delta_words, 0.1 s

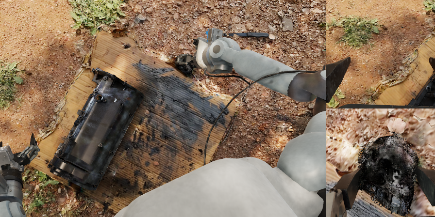R 83 1298 404, -36 92 16, 92 37 -7, 68. L -462 1107 103, -19 60 78, 96 -4 27, 101. Camera 1341, 0 98 18, 100 0 0

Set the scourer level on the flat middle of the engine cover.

R right 1 up 3 near 1 tipaway 0 close 8 L right 0
